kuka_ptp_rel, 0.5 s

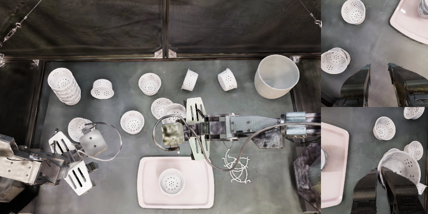R joints -8 2 25 -22 31 -5, 113 -24 149, 27 51 -82, 92 11 38, 3. L joints -11 -23 46 28 53 -58, 30 196 149, 30 -34 -89, -84 -53 -8, 28. Camera -172 11 955, 40 1 -92, 0 -100 -1

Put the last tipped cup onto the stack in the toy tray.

R: PTP_REL {A1 3.52, A2 -0.80, A3 2.30, A4 -5.96, A5 -2.42, A6 7.73}
R: GRIP(0.0)
L: PTP_REL {A1 9.19, A2 -9.29, A3 6.17, A4 -2.06, A5 -0.21, A6 10.55}
L: GRIP(28.0)
